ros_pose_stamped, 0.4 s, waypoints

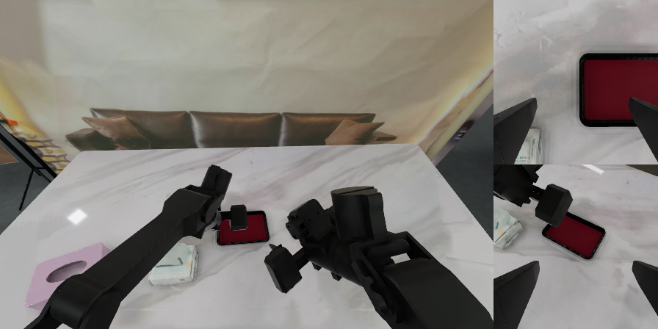R 358 -98 206, 59 41 -70, 57 -82 0, 85. L 459 86 86, 41 3 -91, 8 -100 1, 86. Camera 157 -10 617, 71 0 -70, -1 -100 -1
right_pose: {position: {x: 0.3578, y: -0.0979, z: 0.2061}, orientation: {x: -0.879, y: -0.277, z: -0.371, w: 0.118}}
right_gripper: {position: 0.0851}
left_pose: {position: {x: 0.4594, y: 0.0863, z: 0.0860}, orientation: {x: -0.977, y: -0.038, z: -0.212, w: 0.005}}
left_gripper: {position: 0.0860}

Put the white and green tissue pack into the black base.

right_pose: {position: {x: 0.3578, y: -0.0979, z: 0.2062}, orientation: {x: -0.878, y: -0.277, z: -0.371, w: 0.118}}
right_gripper: {position: 0.0860}
left_pose: {position: {x: 0.4368, y: 0.1064, z: 0.0801}, orientation: {x: -0.957, y: -0.237, z: -0.166, w: 0.017}}
left_gripper: {position: 0.0857}
